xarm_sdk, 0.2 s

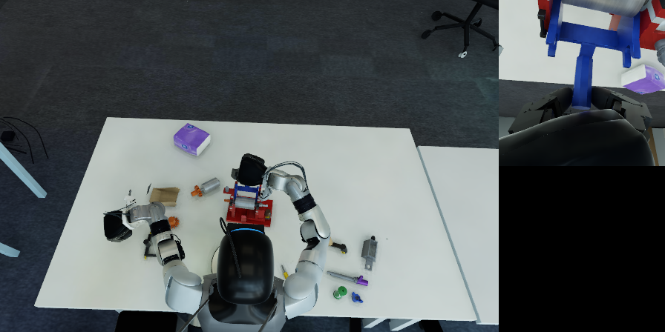R 405 -6 208, 66 3 -75, -9 100 -4, 18, tips -14 72 128, -14 98 125, -50 43 60. L 262 410 66, 31 4 -95, -11 99 1, 15, tips 5 71 122, 8 93 129, 45 40 55. Camera -152 3 1053, 56 -1 -83, 2 -100 3
right.set_servo_cartesian([405.0, -6.3, 207.9, -177.2, 41.3, -173.3])
right.set_gripper_position(161)
right.move_thumb(-13.6, 71.7, 128.0)
right.move_index(-13.7, 98.1, 125.5)
right.move_middle(-49.7, 42.9, 59.7)
left.set_servo_cartesian([261.6, 410.2, 66.4, 179.4, 17.9, -174.1])
left.set_gripper_position(133)
left.move_thumb(4.9, 71.5, 122.3)
left.move_index(7.6, 93.3, 128.6)
left.move_middle(45.0, 39.8, 54.7)

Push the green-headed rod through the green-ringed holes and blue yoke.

right.set_servo_cartesian([416.1, -8.3, 204.9, -176.6, 40.3, -174.0])
right.set_gripper_position(0)
right.move_thumb(-13.6, 72.2, 127.8)
right.move_index(-13.9, 98.7, 125.6)
right.move_middle(-49.7, 42.9, 59.6)
left.set_servo_cartesian([261.4, 410.4, 66.5, 179.4, 17.9, -174.1])
left.set_gripper_position(0)
left.move_index(7.6, 93.4, 128.6)
